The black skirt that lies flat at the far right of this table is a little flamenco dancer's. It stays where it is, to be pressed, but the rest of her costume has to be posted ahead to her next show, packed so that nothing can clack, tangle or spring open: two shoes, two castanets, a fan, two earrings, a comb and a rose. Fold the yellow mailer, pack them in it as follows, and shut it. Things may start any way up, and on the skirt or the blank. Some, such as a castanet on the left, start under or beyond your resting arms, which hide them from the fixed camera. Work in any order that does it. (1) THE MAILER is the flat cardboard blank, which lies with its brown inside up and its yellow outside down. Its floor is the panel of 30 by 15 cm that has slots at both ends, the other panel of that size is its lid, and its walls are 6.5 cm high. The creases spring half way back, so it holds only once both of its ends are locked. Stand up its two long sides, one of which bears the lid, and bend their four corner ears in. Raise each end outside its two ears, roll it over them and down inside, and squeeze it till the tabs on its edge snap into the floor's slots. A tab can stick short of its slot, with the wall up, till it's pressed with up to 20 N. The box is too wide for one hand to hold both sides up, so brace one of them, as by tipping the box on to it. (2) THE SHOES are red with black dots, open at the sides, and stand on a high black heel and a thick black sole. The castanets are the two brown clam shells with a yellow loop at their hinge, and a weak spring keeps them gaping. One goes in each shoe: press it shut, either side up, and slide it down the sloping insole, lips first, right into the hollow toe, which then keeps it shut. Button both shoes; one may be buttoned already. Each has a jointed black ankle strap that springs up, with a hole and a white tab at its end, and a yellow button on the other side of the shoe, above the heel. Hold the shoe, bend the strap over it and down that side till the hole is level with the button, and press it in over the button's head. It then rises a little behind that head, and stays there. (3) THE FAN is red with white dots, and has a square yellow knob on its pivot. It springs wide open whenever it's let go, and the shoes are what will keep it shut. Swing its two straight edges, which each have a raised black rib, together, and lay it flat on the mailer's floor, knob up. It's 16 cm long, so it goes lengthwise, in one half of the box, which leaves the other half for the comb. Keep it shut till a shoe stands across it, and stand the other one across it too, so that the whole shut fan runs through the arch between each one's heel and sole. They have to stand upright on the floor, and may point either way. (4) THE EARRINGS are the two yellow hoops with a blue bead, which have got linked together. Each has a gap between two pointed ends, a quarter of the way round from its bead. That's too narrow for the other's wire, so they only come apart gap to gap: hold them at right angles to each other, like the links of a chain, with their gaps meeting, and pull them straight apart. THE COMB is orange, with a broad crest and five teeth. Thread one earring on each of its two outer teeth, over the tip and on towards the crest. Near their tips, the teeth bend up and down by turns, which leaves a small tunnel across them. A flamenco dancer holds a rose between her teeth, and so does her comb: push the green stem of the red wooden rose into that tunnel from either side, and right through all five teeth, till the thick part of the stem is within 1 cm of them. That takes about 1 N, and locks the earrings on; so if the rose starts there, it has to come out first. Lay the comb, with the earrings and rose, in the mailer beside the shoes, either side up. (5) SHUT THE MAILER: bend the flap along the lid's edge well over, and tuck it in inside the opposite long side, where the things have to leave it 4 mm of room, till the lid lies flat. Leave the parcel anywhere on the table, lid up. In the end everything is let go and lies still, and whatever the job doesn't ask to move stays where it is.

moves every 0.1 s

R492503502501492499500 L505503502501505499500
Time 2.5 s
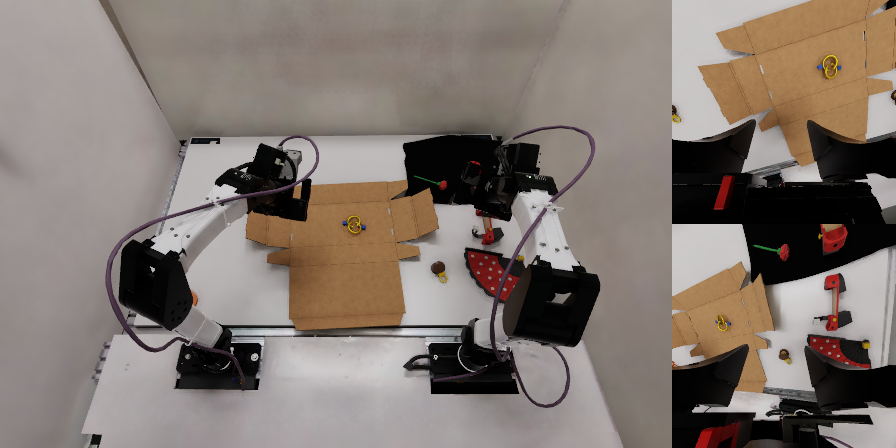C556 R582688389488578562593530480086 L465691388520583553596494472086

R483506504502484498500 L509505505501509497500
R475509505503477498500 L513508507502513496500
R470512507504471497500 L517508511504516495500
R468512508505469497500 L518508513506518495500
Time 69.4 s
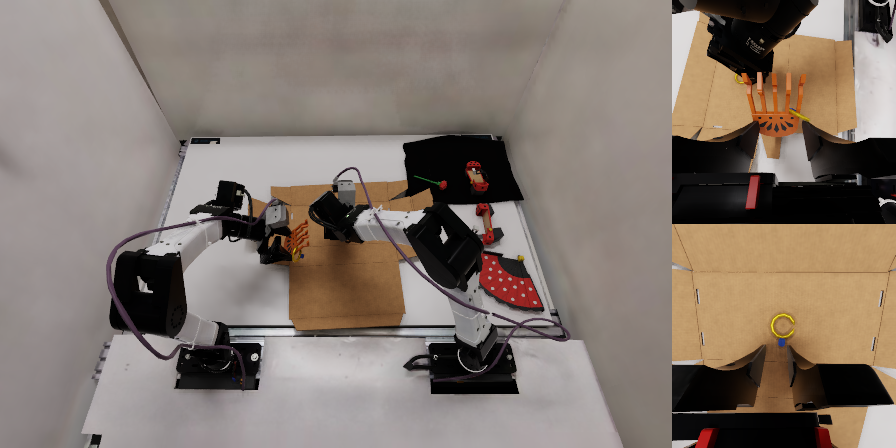C556 R498726395492573568600506504030 L468703372587548510510502400069

R507508506500506500500
R506505506500505499500
R506506507500504498500
R507508507500503497500
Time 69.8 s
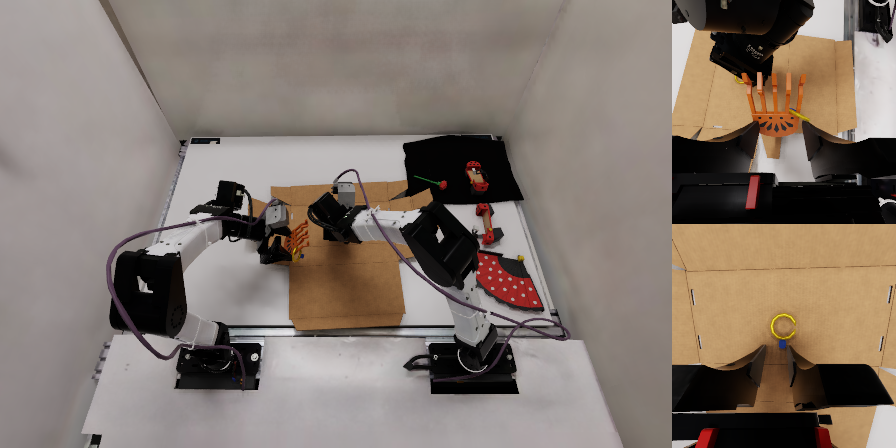C556 R498728396493573568600507502030 L468703372587548510510502400069

R509510505500503497500
R510509504500503497500
R509505505500503497500
R509503505501503498500
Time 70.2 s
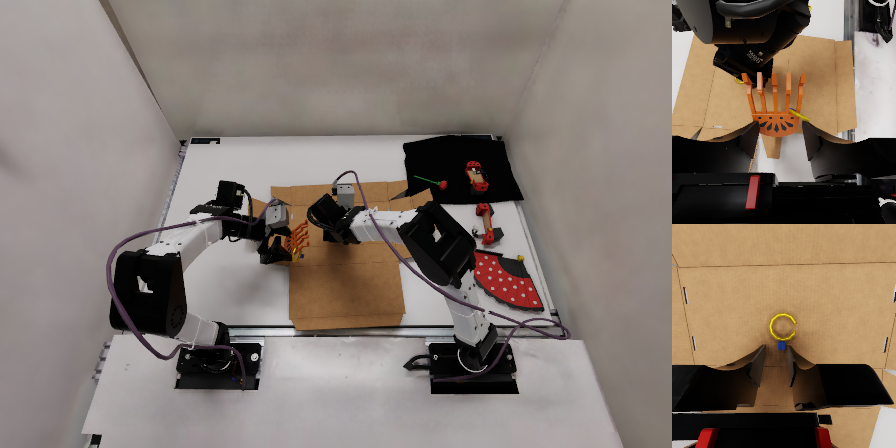C556 R498730396494574567600506502030 L468703372587548510510502400069

R509502505501503498500
R509502504501503498500
R509503504501503498500
R510503504501503498500
R510503504501503498500
R510503504500503497500
R510503504500503497500
R510503504500503497500
R510503503500503497500
R510503503500503497500
R510503503500503497500
R510502503500503497500
R511503503500503497500
R510503503500503497500
R510503503500503497500
R510502503500503497500
R510502503500503497500
R510503503500503497500
R510503503500503497500
R510502503500503497500
R510503503500503497500
R510502503500503497500
R510503503500503497500
R510502503500503497500
R510502503500503497500
R510503503500503497500
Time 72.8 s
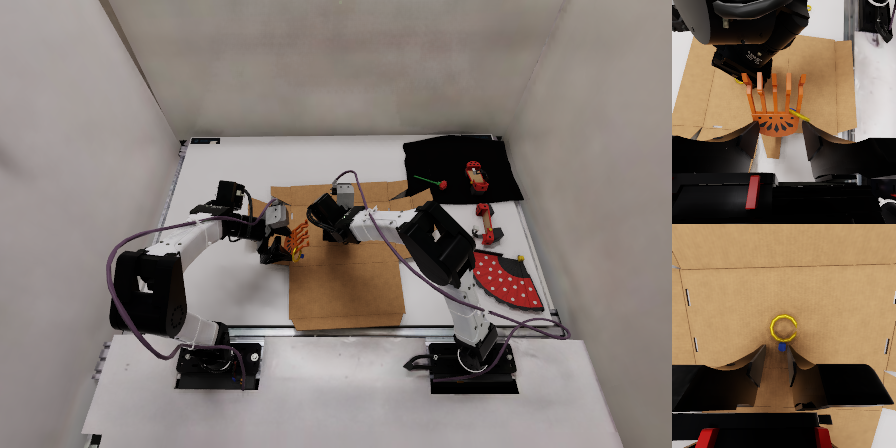C556 R497730396494574567600507502030 L468703372587548510510502400070

R510502503500503497470
R510503503500503497470
R510502503500503497481
R510502502500503497490
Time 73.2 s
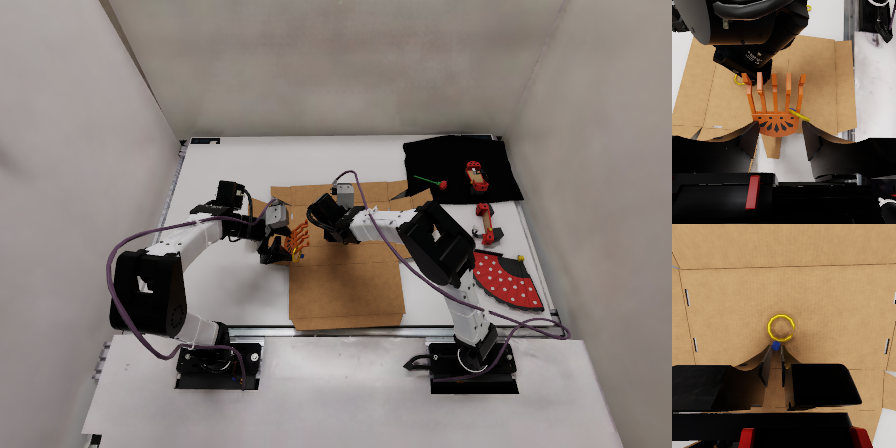C556 R498730396494574567600507502011 L468703372587548510510502400070

R510502502500503497490
R510502503500503497490
R510502502500503497490
R510502502500503497490
R510502502500503497490
R510502503500503497490
R510502502500503497490
R510502502500503497490
R510502502500502497490
R509502502500502497490
R509502502500502497490
R509502501500502497490
R509502501500502497490
R509502501500502497490
R509502501500502497490
R509502501500502497490
R508502501500502497490
R507502500
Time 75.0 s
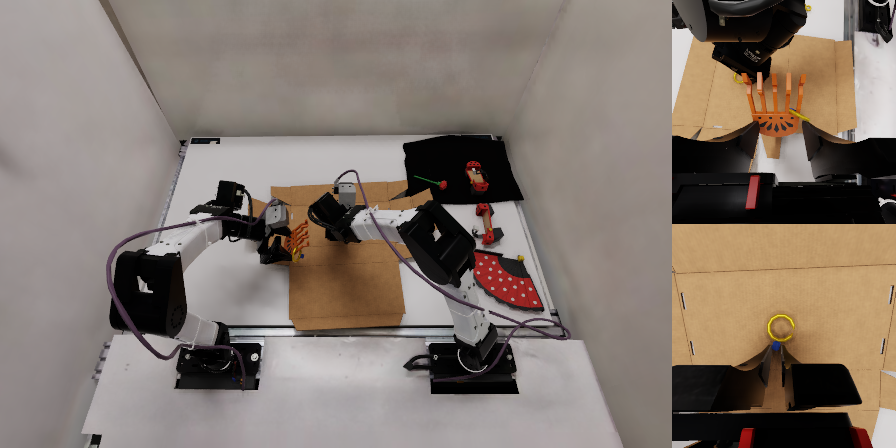C556 R499730397495574567600506500011 L468703372587548510510502400070

R505502499
R504502499
R503502499
R503502499
R503502499
R503502499
R503502499
R503502499
R502502499
R502502499
R502502499
R501502499
R501502499
R501502499
R501502499
R502502499500500500514
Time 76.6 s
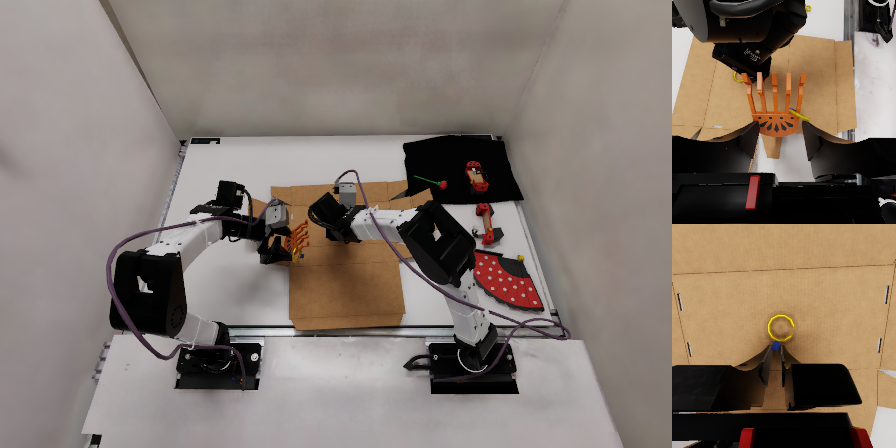C556 R500730397497573568600505500011 L468703372587548509510502400070

R501502499500500500509
R501502499500500500507
R501502499
R501502499
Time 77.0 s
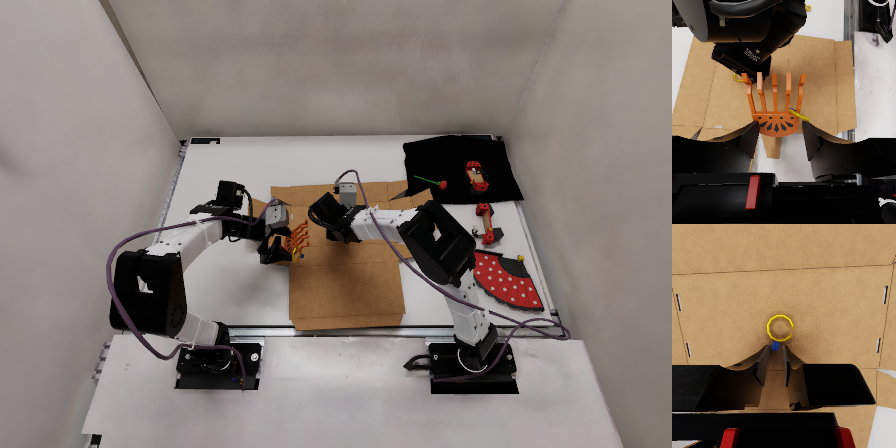C556 R500730397497573568600504499019 L468703372587548509510502400070

R500502498
R500502498
R501502500499502502500
R501503502499505504500
R501503502499505504500
R501503501499504503500
R500503501
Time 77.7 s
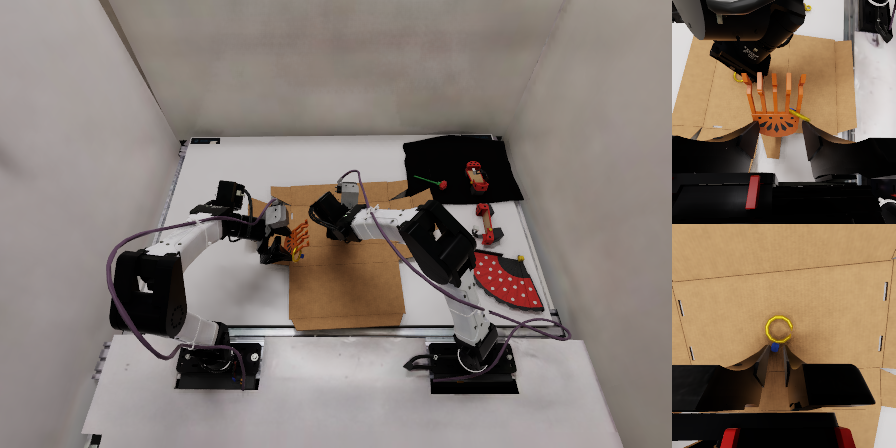C556 R500730398498573568600507496019 L468703372587548509510502400070

R500503500
R500503500499500501481
R500503499499500500481
R499503499499500501489
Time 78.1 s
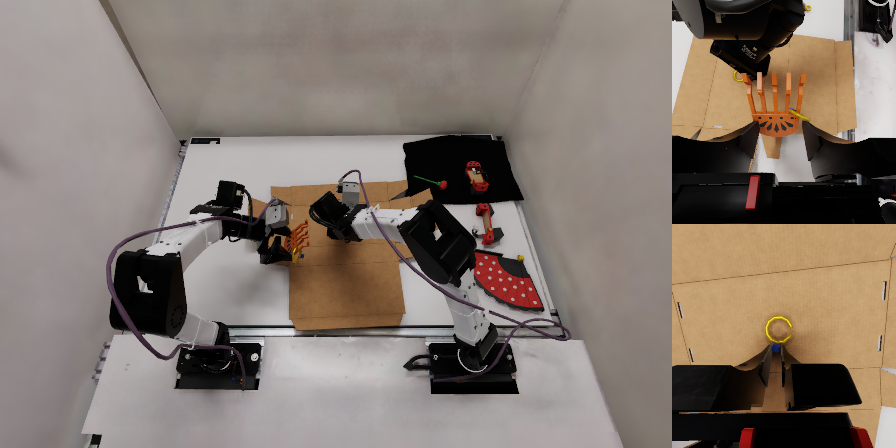C556 R500730398498573568600507495011 L468703372587548509510502400070

R498503499499499501490
R498503499499499501490
R498503499
R498503499
R498503499
R498503498
R498503499
R498503499
R498503499
R498503498
R498503499
R498503499
R498503499
R498503498
R498503498
R498503499
R497480494502498504490
R496457490506497508490
R494438485508496511490
R490418484511494515490
R485426492511495514490
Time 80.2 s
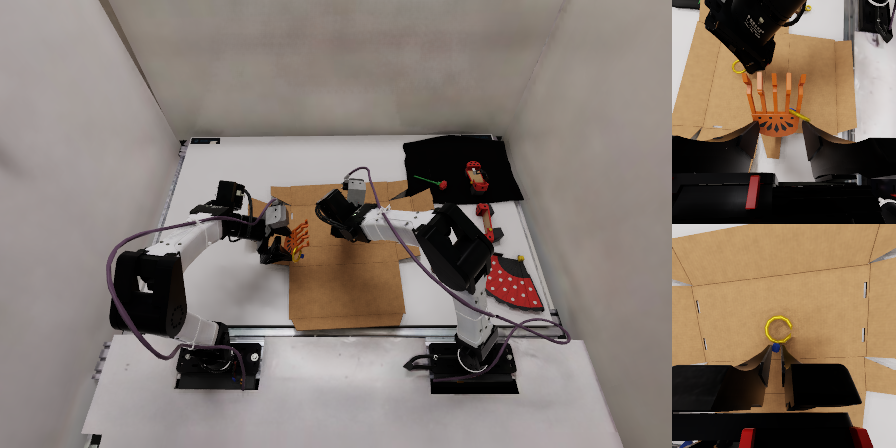C556 R502719395493570571599514496011 L468703372587548509510502400070

R485443492508490513490
R487466491503485510490
R489476490502481509490
R488469492503478511490
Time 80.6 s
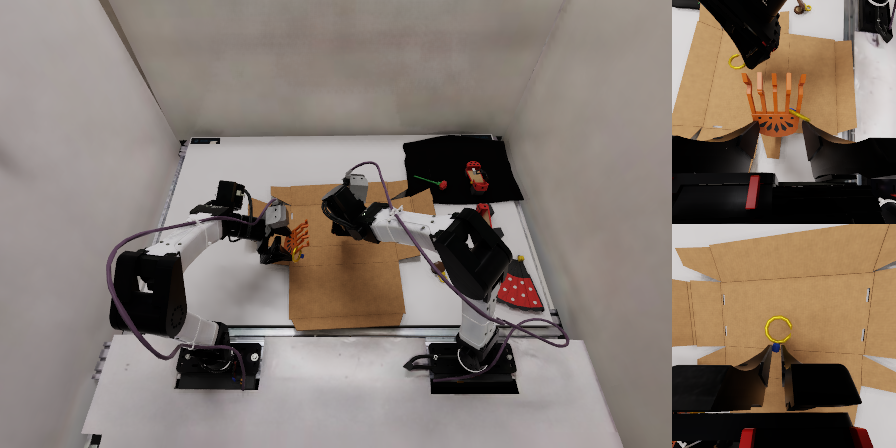C556 R501714392482570569598520506011 L468703372587548509510502400070

R487459496507477513490
R484453498509476515490
R483454497511475515490
R482456496511474514490
